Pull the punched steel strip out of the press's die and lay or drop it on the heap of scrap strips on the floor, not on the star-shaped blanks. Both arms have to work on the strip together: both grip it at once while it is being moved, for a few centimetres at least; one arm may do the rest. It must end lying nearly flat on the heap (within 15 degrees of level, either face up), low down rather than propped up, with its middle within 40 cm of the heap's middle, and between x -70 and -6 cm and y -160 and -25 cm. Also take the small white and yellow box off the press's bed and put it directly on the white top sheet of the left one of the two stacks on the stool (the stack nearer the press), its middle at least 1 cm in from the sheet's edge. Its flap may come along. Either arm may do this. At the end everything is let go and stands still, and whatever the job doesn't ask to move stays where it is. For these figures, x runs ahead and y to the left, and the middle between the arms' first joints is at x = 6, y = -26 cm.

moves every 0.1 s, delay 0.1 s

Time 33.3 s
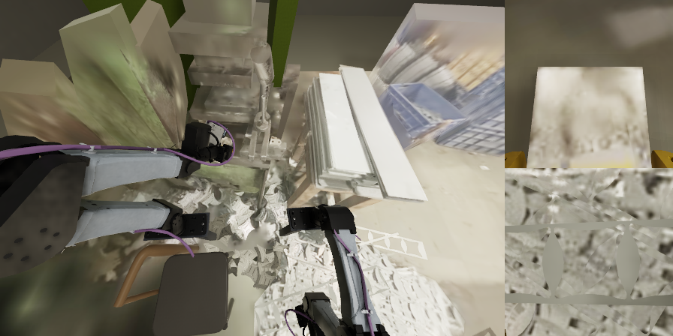C561 R573731180525587457404515475077 L473625344532562572592499460052

R496489489496501501500 L494487497494499505500
R496490489496501501500 L492472489493499505500
R496490489497501501500 L490458483493498505500
R496490489497500501500 L491443478497496504500
R496490489497500501500 L492439473498495503500
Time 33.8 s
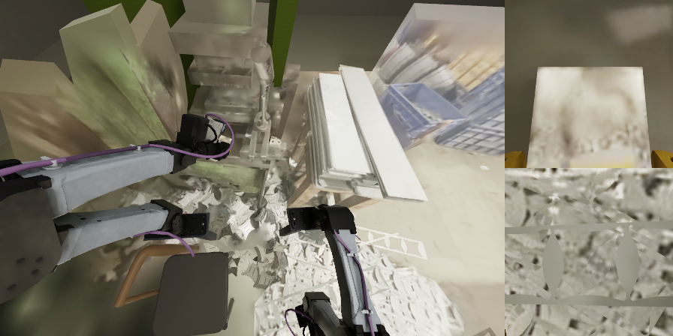C561 R573731180525587457404515475077 L471616341529568568592499461052

R496490490497500501500 L494442466498495503500
R496491490497501501500 L494444463497494503500
R496491490 L496450471499495501500
R496491490 L497455480501495499500
R496491490 L497481490501498499500
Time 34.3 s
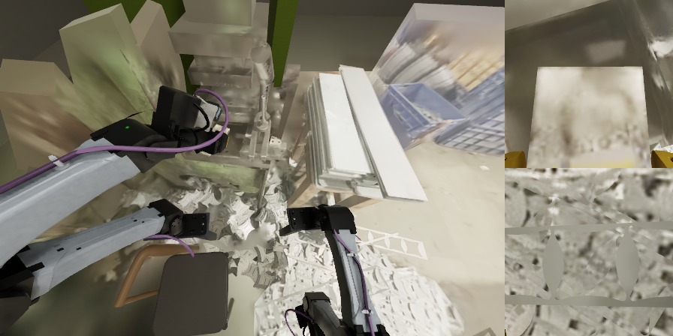C561 R573731180525586457404515475077 L472593331528567569592501461052

R496491490 L500500496502500499500
R496491490 L501504499
R497492491 L502502500
R497494493 L503493503504500497500
R497498497 L504490504505500497500
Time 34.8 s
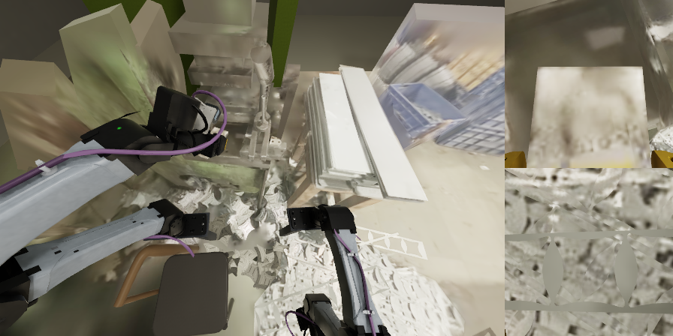C561 R573729178525586455404515474077 L471594328527569567592502461052

R497500500 L504490504505500497500
R497501501 L504490504505500497500
R497501501 L504490504505500497500
R497501501 L504490504505500497500
R497501501 L503490504504500497500
R497501501 L503492504504500498500
R497501501 L501495503
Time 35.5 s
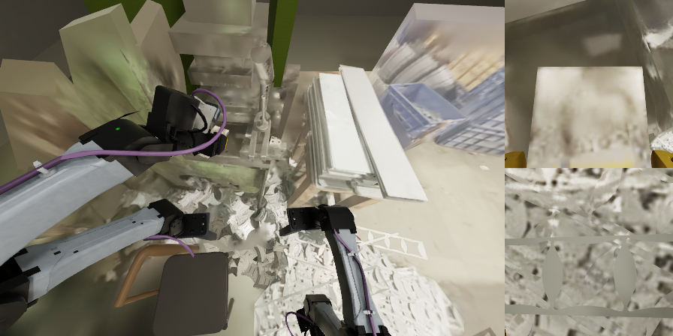C561 R573728177525585454404514474077 L472592328528567568592501461052

R497501501 L501496502
R498501501 L500497502
L500497502
L500498502
L500498502
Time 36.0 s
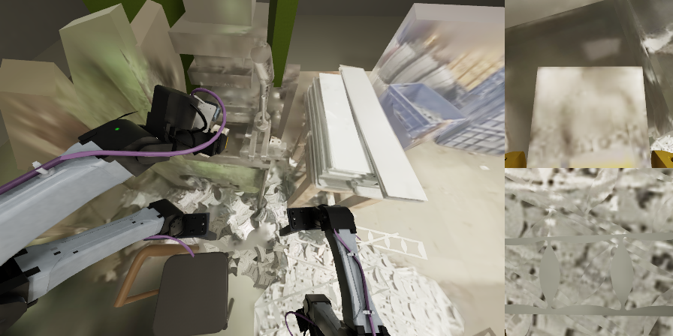C561 R573729177524585454404514475077 L472592329529566569592501461052

L500498502
L500498501
L500498501
L500498501
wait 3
L500498501
L506496492499506501500
L511493482497512502500
L522486467495522503500
L531480454494530503500
L543473451495534502500
L549473452495535502500
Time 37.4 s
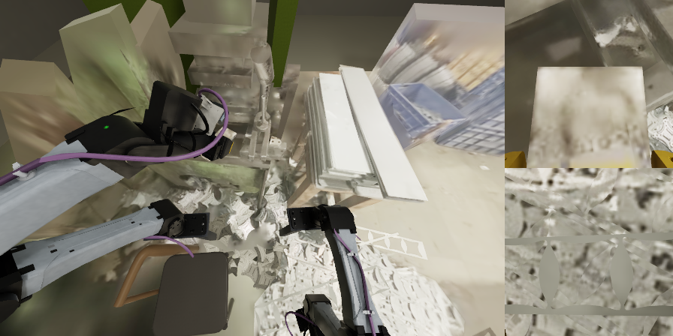C561 R573729177524585454404514475077 L480587321541567562582503443052

L564468467500530497500
L577464481504525492500
L586478494504519491500
L590483502504515490500
L590491502503514491500
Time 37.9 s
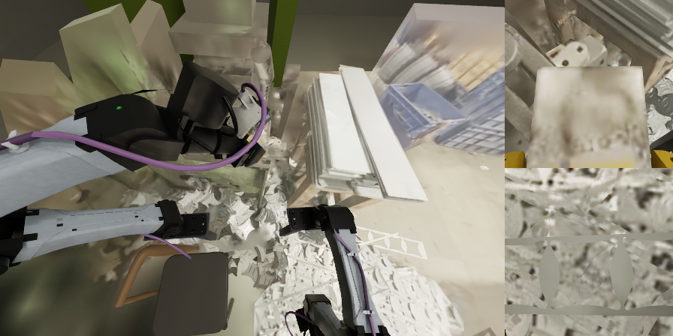C561 R573729177524585454404514475077 L507578311563564545557502418052

L590493499502516492500
L589496498501516493500
L588500500501516495500
L586507504500514496500
L584512508500512497500
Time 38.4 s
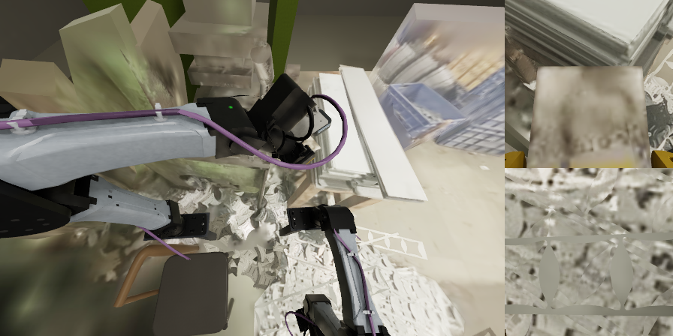C561 R573729177524585454404514475077 L539582312570563534542502409052

L580518516499507498500
L577522521499504499500
L569534522497502503500
L561545521495501508500
L558550520494501510500
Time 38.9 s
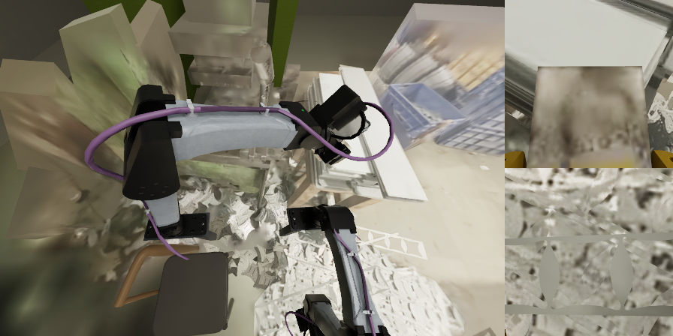C561 R573729177524585454404514475077 L569592320571563531538502408052

L556554519493502512500
L549559516493502513500
L540564513493501514500
L536552511497502504500
L537537511501502494500
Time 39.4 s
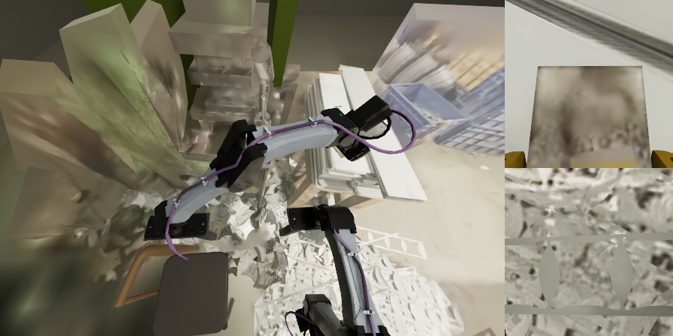C561 R573729177524585454404514475077 L595605331569566530538502408052

L522539505500502496500
L519535504500502496500
L510529501
L506529499498502501500
L501531497497502504500
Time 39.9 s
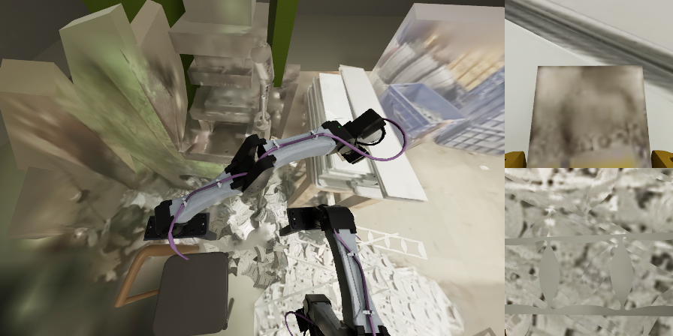C561 R573729177524585454404514475077 L602613333572562531538502408052

L497528496496502506500
L497527496496502505526
L498527496496502505526
L498528496496502505516
L498527496496502505500
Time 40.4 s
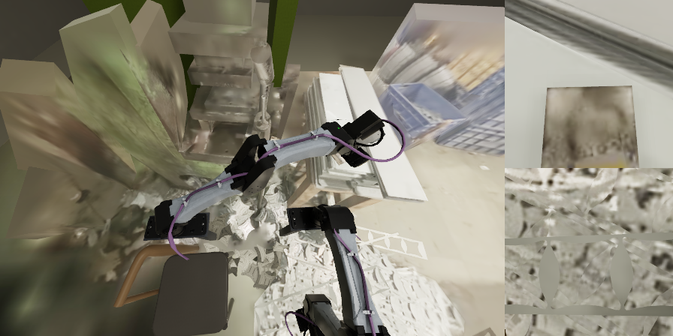C561 R573729177524585454404514475077 L602614333572562531538502408077

L498527496496502505500
L498527496496502505500
L490514493495502508500
L483502490494502510500
L480476489497502504500
L481452490500502496500
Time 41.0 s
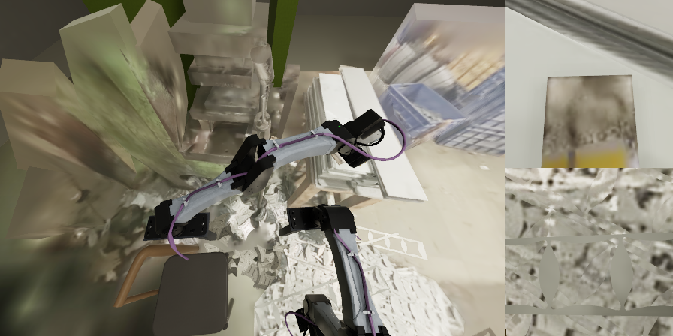C561 R573729177524585454404514475077 L600614332569565530538502408078

L476446488500502495500
L480427489502502489500
L487441492502501491500
L490468493500502497500
L495489495
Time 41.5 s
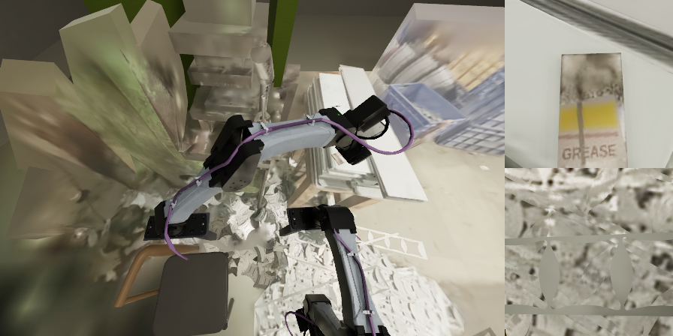C561 R573729177524585454404514475077 L591601329569565530538502408078

L496503495497502502500
L496503495497502502500
L496503496497502502500
L496503495497502502500
L496503495498502502500
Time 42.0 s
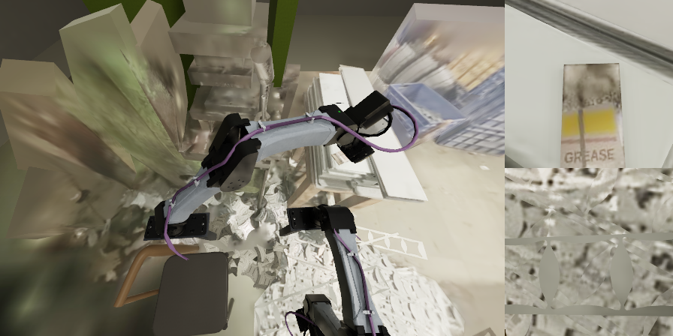C561 R573729177524585454404514475077 L591600329570564531538502408078

L496503495497502502500
L496503495497502502500
L496503496497502502500
L496503496498502502500
L496502495498502502500
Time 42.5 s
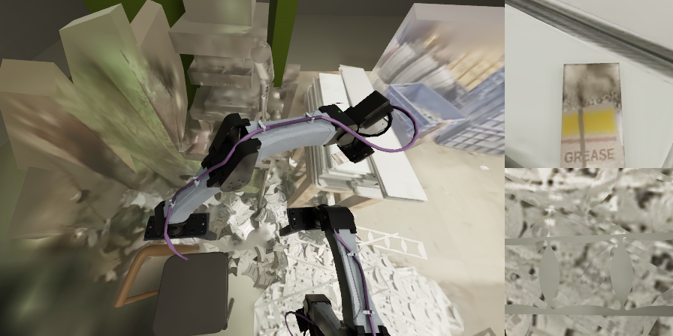C561 R573729177524585454404514475077 L591600329570565531538502408078

L496503495497502502500
L496503496497502502500
L496503495497502502500
L496503495497502502500
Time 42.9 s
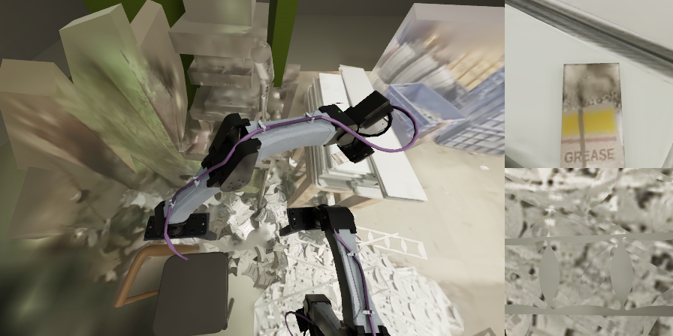C561 R573729177524585454404514475077 L591600329570565531538502408078

L496503496498502502500
L496503496498502502500
L496503496497502502500
L496502495497502502500
L496503495497502502500
L496502496498502502500
L496503495497502502500
L496503496497502502500
done
